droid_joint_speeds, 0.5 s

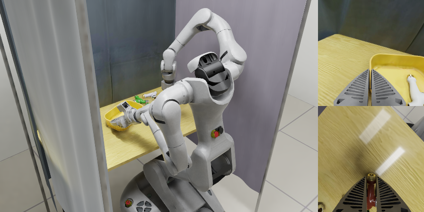R joints 55 -23 -150 -114 -40 37 24, 404 -168 38, 7 -8 -99, -66 74 -10, 24. L joints 91 -5 17 -138 -18 55 42, 517 169 62, 81 18 -56, 27 -96 9, 4. Camera -848 954 1235, 63 -53 -56, -64 -77 0

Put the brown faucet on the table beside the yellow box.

[-0.06, 0.02, -0.01, 0.02, -0.02, -0.04, 0.01, 1.00, 0.00, 0.00, 0.00, 0.00, 0.00, 0.00, 0.00, 1.00]
